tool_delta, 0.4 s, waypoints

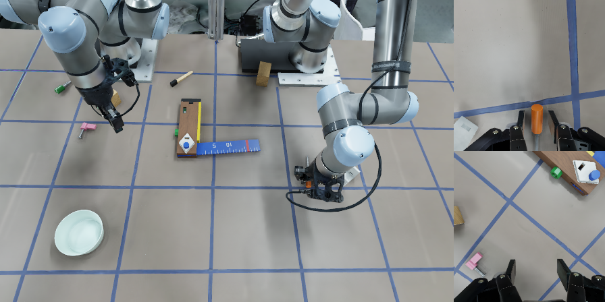R -290 650 468, 0 100 0, 66 0 -75, 59. L 293 782 359, 2 99 17, -99 0 14, 35. Camera 803, 4 86 51, 100 -5 0

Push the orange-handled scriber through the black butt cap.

R500500500500500500501 L500501503500500500497
